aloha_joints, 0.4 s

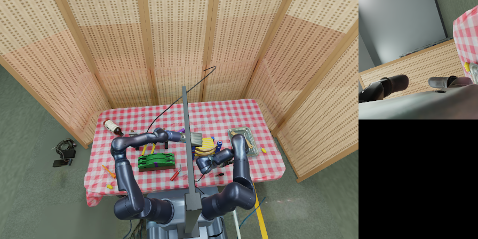R joints 69 -91 32 -117 53 111 185, 269 -338 178, -14 -99 0, 35 -5 -94, 28, tips -10 92 119, -27 116 148, -30 76 98, -43 78 82, -58 81 72. L joints -81 -77 -43 -82 -126 24 -119, 372 -76 206, -1 13 -99, 6 -99 -13, 26, tips -3 91 117, 15 113 147, 17 78 90, 32 83 76, 51 85 69. Camera -151 23 1282, 56 -2 -83, -7 -100 -2
[-1.406, -1.350, -0.746, -1.438, -2.191, 0.412, -2.082, 0.28, -0.003, 0.091, 0.117, 0.015, 0.113, 0.147, 0.017, 0.078, 0.090, 0.032, 0.083, 0.076, 0.051, 0.085, 0.069, 1.202, -1.597, 0.561, -2.039, 0.920, 1.942, 3.228, 0.29, -0.010, 0.092, 0.119, -0.027, 0.116, 0.148, -0.030, 0.076, 0.098, -0.043, 0.078, 0.082, -0.058, 0.081, 0.072]

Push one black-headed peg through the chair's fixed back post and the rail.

[-1.406, -1.353, -0.744, -1.441, -2.189, 0.413, -2.080, 0.00, -0.003, 0.091, 0.117, 0.015, 0.113, 0.147, 0.017, 0.078, 0.090, 0.032, 0.083, 0.076, 0.051, 0.085, 0.069, 1.111, -1.585, 0.460, -2.020, 0.784, 1.917, 3.499, 0.35, -0.010, 0.092, 0.118, -0.027, 0.116, 0.148, -0.030, 0.076, 0.098, -0.043, 0.078, 0.082, -0.058, 0.081, 0.072]
